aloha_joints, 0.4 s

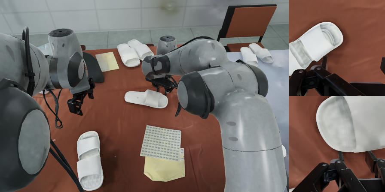R joints 6 50 2 -83 -1 132 42, 713 -140 18, -1 1 -100, 55 84 0, 42. L joints 2 0 -4 -133 0 133 113, 504 215 194, 0 0 -100, 91 -41 0, 87. Camera -40 21 860, 66 -5 -75, -8 -100 0
[0.043, -0.003, -0.069, -2.326, 0.003, 2.318, 1.977, 0.99, 0.109, 0.873, 0.027, -1.443, -0.017, 2.302, 0.730, 0.48]

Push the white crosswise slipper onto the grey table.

[0.043, -0.003, -0.069, -2.326, 0.003, 2.318, 1.977, 1.00, 0.135, 0.810, -0.001, -1.530, 0.002, 2.329, 0.825, 0.48]
